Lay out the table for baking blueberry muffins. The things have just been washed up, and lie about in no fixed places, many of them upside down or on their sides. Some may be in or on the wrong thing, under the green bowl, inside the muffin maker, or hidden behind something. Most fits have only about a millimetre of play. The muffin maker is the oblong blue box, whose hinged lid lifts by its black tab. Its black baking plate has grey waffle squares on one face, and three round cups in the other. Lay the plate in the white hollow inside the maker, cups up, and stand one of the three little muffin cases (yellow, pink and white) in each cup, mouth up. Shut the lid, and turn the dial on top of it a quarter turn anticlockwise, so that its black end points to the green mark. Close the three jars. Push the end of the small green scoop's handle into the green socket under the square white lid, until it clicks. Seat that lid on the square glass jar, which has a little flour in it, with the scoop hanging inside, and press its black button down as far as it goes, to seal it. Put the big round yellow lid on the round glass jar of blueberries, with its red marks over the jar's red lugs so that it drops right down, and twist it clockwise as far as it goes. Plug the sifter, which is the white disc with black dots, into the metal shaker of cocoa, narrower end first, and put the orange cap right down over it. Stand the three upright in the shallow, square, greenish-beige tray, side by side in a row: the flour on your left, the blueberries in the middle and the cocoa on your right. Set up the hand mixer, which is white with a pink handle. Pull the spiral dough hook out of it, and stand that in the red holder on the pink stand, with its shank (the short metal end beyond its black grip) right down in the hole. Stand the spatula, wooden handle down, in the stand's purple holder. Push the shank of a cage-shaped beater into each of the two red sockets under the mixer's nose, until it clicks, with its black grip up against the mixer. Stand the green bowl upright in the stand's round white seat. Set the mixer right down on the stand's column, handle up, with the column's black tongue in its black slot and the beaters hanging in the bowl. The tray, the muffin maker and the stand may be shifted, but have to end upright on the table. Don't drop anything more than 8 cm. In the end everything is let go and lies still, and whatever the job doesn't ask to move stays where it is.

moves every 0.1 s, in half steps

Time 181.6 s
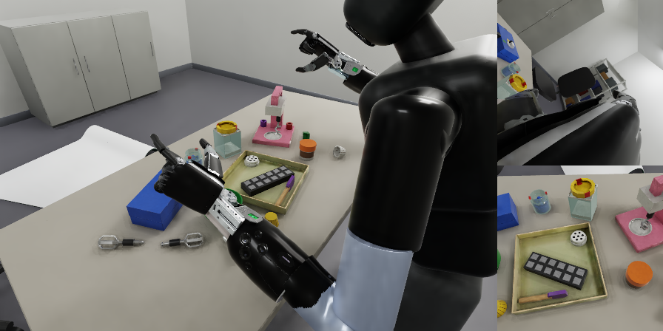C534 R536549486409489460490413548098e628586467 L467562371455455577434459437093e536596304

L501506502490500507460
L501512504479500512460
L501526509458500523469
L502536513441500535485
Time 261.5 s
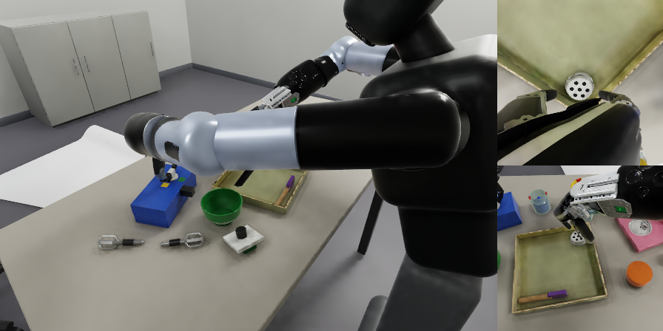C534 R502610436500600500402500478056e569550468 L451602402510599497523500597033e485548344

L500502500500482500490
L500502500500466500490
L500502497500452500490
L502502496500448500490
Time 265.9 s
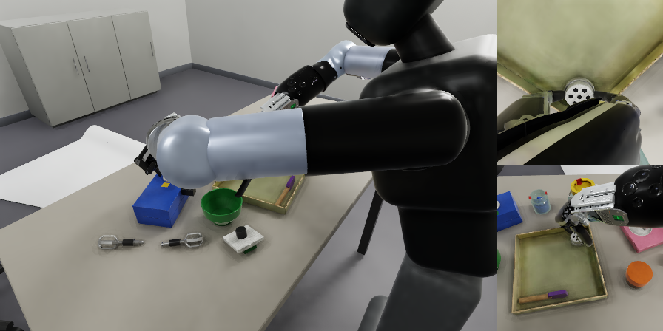C534 R502615436499600500402499478038e569552467 L451602401502599510402500519048e484544333

hold
hold
hold
hold
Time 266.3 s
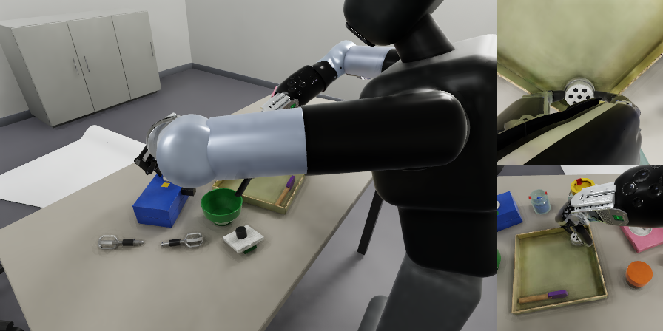C534 R502615436499600500403499478038e569552467 L451602401502599510402500519048e484544333

hold
R501492502 L500490500
R501482502 L500482497
R502462496489502498490 L502464496
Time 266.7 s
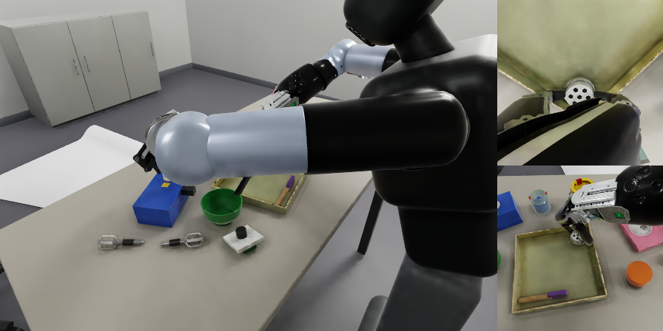C534 R502613436500600500402500478038e569552467 L451600401502599511402500519048e484543332

R504448492477504499490 L504452495502502499500
R510442483454508498490 L519444496515514504522
R517442476434510493490 L539450496526524506522
R519446474424512493490 L564458496542536507511
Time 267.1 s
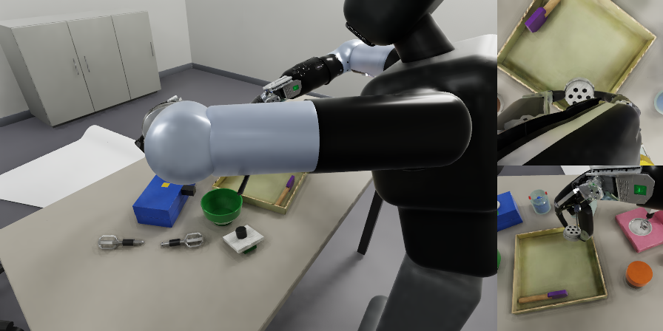C534 R505600431503592460401496485038e576553472 L457588401501597526405492531066e485537323

R517446473419512494490 L581462496555546508500
R519446472417512494490 L589466493559550507500
R519446472418514492490 L593466495560552508500
R519446472418514492490 L591466493559552510500
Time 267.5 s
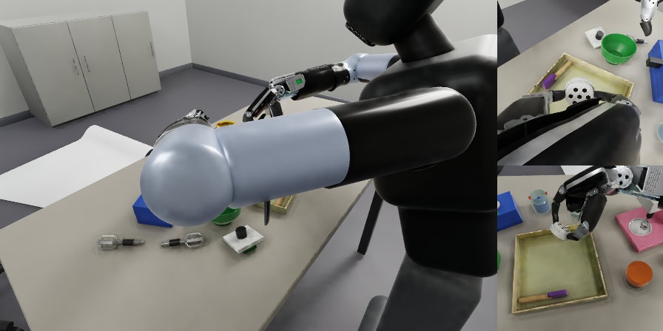C534 R509589424501551414400496497038e585563475 L475580401512576564425465556067e489536309

R519446472417512494490 L590466495559552510500
R520448473418512492490 L589466497559552510500
R521448470418512492490 L591466496557552508500
R521448468421512493490e533578474 L589466497557550508500
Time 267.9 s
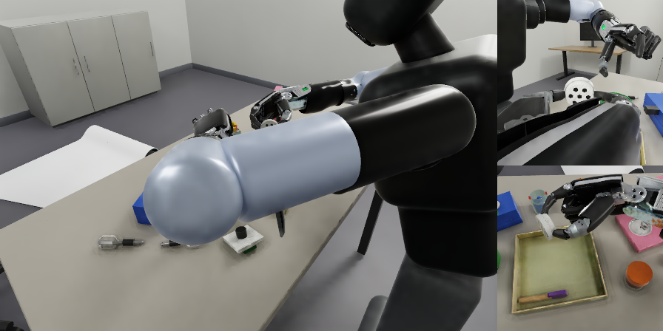C534 R513579419494499400400502506038e591574474 L492572401534548581449437559067e491537305

R519450469424512493490e530578466 L589468500557550508500
R515464479443508496490 L576478510546540506500
R509476486464504498490 L563486519532528504500
R505486494484502499490 L540494518517514503500
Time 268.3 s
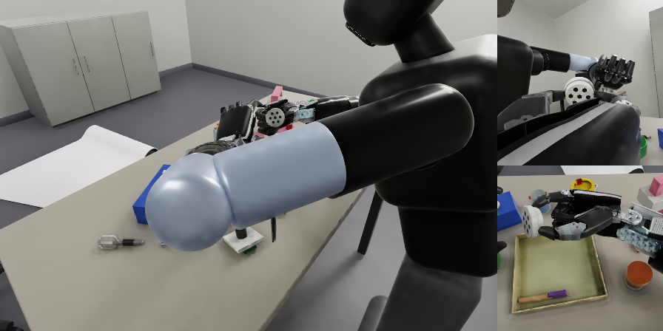C534 R516571414487458410401509509038e595586468 L509567403557521579469416545067e489544309

R503496498 L522498516506506501500
L509500509
L502502503
hold
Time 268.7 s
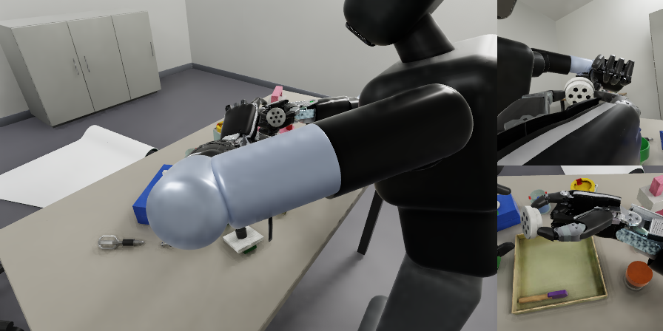C534 R516571414487457411401509509038e596586468 L511567405559520579469415544067e488546311

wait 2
L502502503
L505502506
L511502512
L514504517500498500500
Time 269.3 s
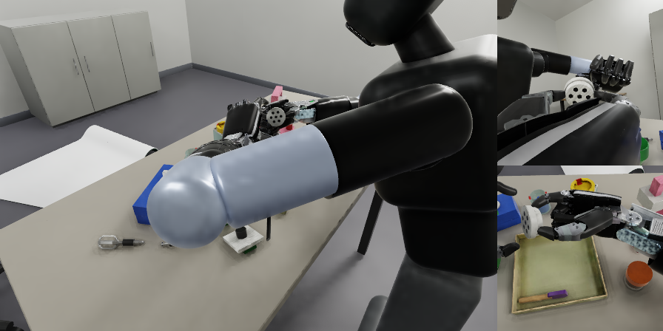C534 R516571414487457411401509510038e596586468 L512568407558520579469416544067e488547313

L516506518
L516504518
L512504513
L509502509
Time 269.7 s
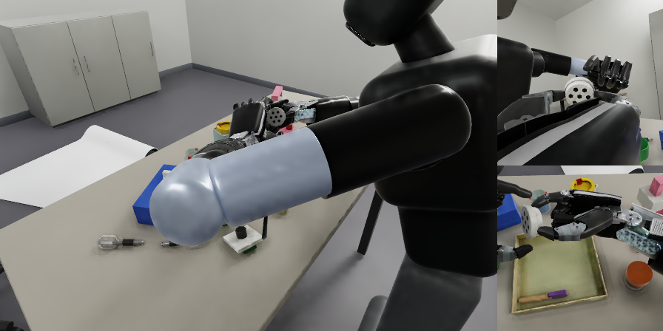C534 R516571414487457411401509510038e596586468 L515569410558520579469415544067e487549315

L504502505500498500460
L501500502500498500460
L500500500500500500460
L500500500500500500462
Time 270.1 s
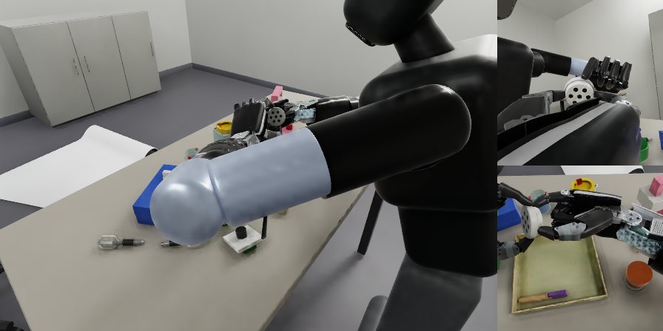C534 R516570414487457411401509510038e596586468 L515569410557520580469416544043e487550316

L500500500500500500462
L500500500500500500462
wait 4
R500500500500500500524
R500500500500500500524
R500500500500500500519
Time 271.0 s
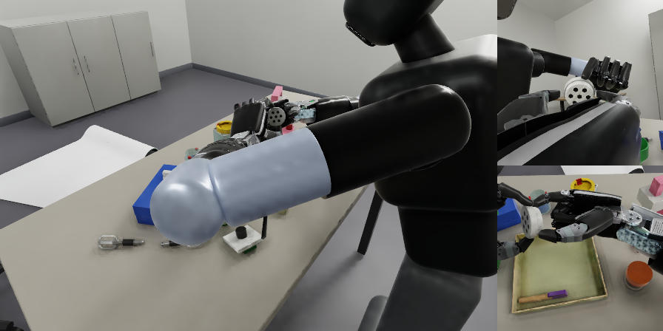C534 R516570414487457411401509510050e596586468 L515569410557520579469416544043e487550316

R500500500500500500505
hold
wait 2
R500504507
R501508514
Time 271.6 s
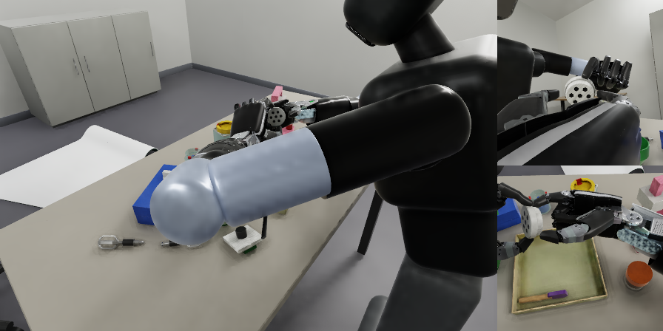C534 R516571415488457410401509509051e596586469 L515569410557520579469416544043e487550316

R503516532
R507520547
R516520557517500500500
R526516560532500499500
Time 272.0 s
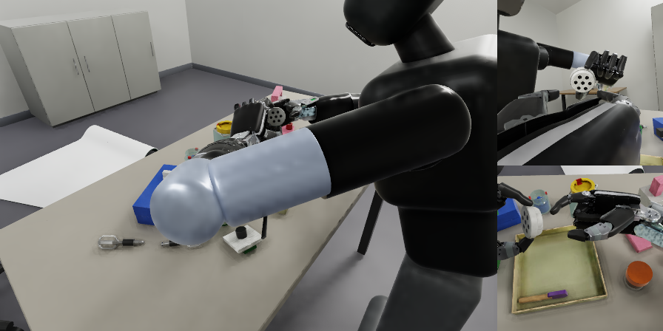C534 R519575424488465407401509509051e601582472 L515569410557520579469416544043e487550316

R542506566556498499520
R557500565573494499520
R562496569579494500510
R563500568579496500500
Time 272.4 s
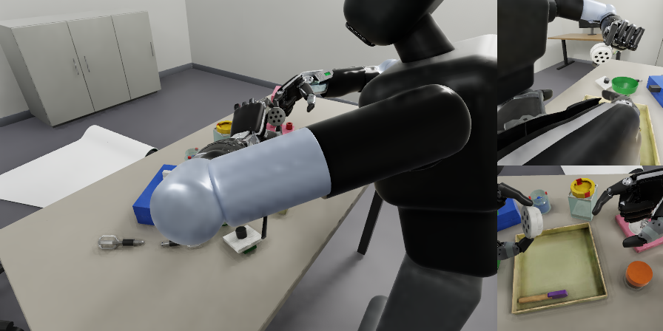C534 R531576438492516402401504509067e612565480 L515569410557520579469416544043e487550316

R562498566580496502500
R562498566580494502500
R551518557566494499500
R542540544552496500500
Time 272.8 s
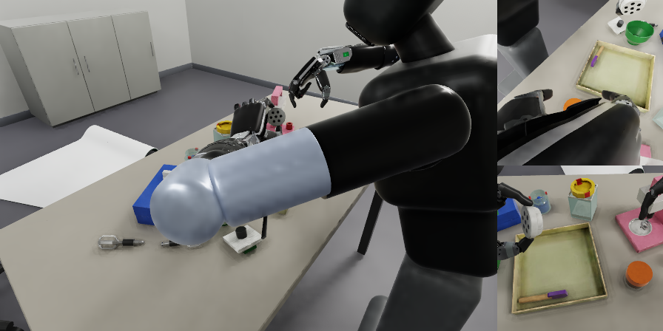C534 R542579451495564424400500506067e623551481 L515569410557520579469416544043e487550316

R524578522527498500500
R509606509510500500500
R503606493
R501588484
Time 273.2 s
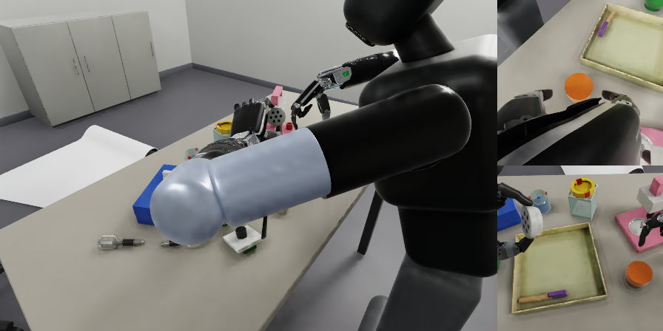C534 R544599452495571430400499506067e623554480 L515569410557520579469416544043e487550316

R500554483
R499528486
R497510492
R499504496
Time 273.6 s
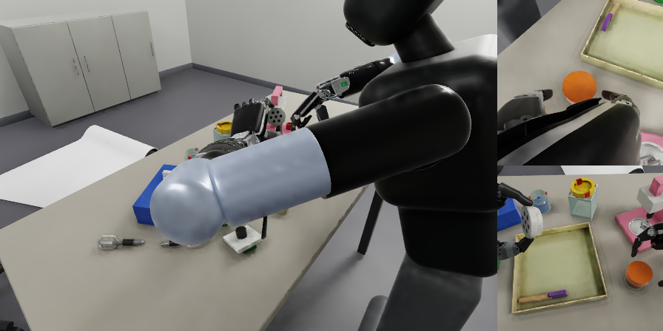C534 R544604450496571430400499506067e622557480 L515569410557520579469416544043e487550316

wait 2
R498502497
R498506494
R498512487
R499518481
